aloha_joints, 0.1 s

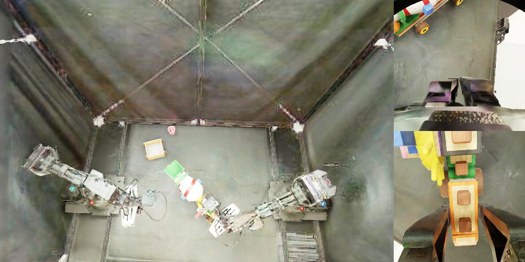R joints 23 4 19 -16 63 74, -106 -103 114, 20 16 -97, 72 -69 3, 31. L joints -23 -32 30 0 71 -29, -103 228 239, -13 -31 -94, -98 -8 16, 0. Camera -219 11 1244, 44 0 -90, 3 -100 2
[-0.400, -0.553, 0.529, -0.008, 1.241, -0.501, 0.00, 0.409, 0.072, 0.325, -0.283, 1.098, 1.294, 0.59]

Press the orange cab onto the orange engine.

[-0.400, -0.553, 0.529, -0.008, 1.241, -0.501, 0.00, 0.328, 0.118, 0.248, -0.283, 1.088, 1.216, 0.00]
